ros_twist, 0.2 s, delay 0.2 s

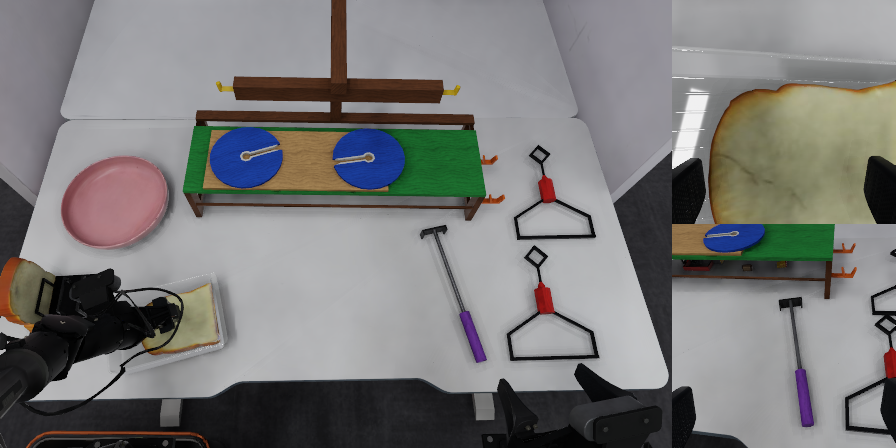R 96 -266 243, 84 18 -51, 17 -98 -7, 100. L 231 303 55, 38 -19 -90, 25 -92 30, 80. Camera 13 6 849, 45 -2 -89, -1 -100 2

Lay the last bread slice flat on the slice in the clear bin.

right_twist: {linear: {x: 0.000, y: 0.000, z: 0.000}, angular: {x: 0.00, y: 0.00, z: 0.00}}
right_gripper: {position: 0.100}
left_twist: {linear: {x: 0.031, y: 0.178, z: 0.139}, angular: {x: 0.39, y: 0.04, z: -0.17}}
left_gripper: {position: 0.080}
